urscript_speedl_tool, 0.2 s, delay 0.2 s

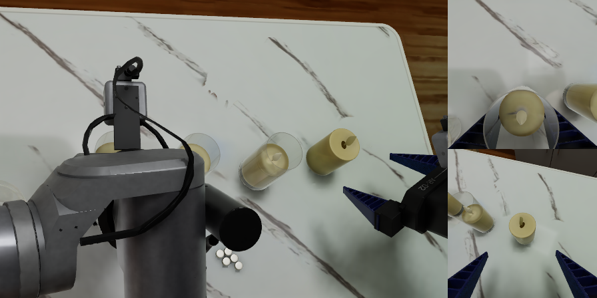R 432 627 236, -45 71 54, 82 8 57, 103. L 81 672 221, -6 87 49, 99 0 12, 52. Camera 716, 30 89 35, 95 -32 0

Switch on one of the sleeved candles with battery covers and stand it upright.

speedl(in_tool([-0.032, 0.011, 0.033, -0.05, 0.05, -0.18]), a=5) # right
rq_move(0) # right
speedl(in_tool([-0.008, -0.001, 0.011, 0.00, 0.00, 0.00]), a=5) # left
rq_move(228) # left
